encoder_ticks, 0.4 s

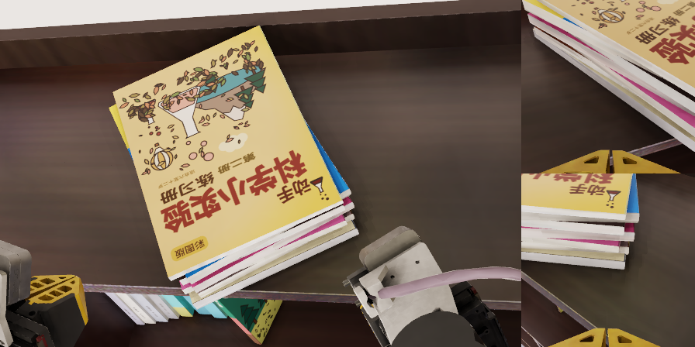R joints 57 87 89 -26 19 7, 295 139 457, 74 56 -37, 60 -80 0, 0. L joints 61 93 108 -82 66 62, 283 423 470, 88 -29 -38, -30 -95 5, 0. Camera 3 -4 1115, 50 33 -80, 17 -94 -29
2694,3037,3063,1758,2264,2131,0,2747,3109,3281,1110,2804,2759,0

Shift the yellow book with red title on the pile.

2692,3073,3120,1774,2279,2121,0,2748,3129,3320,1083,2842,2793,0
